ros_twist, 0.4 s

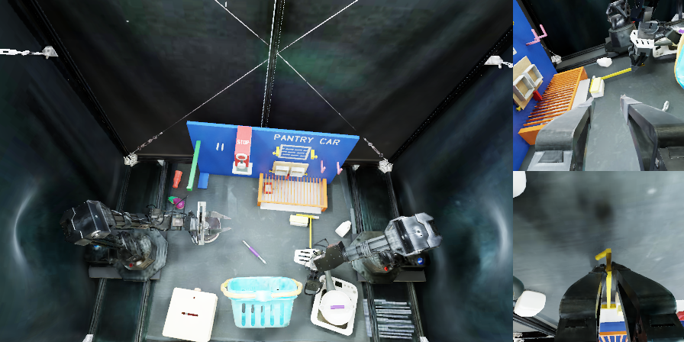R 13 -204 30, 32 -5 -95, 14 99 0, 4. L 82 123 183, 1 -100 -5, -96 1 -27, 25. Camera -231 66 1244, 45 -4 -89, 1 -100 5

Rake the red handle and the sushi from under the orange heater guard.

right_twist: {linear: {x: -0.025, y: 0.003, z: -0.003}, angular: {x: 0.00, y: 0.00, z: 0.00}}
right_gripper: {position: 0.000}
left_twist: {linear: {x: 0.000, y: 0.000, z: 0.000}, angular: {x: 0.00, y: 0.00, z: 0.00}}
left_gripper: {position: 0.026}
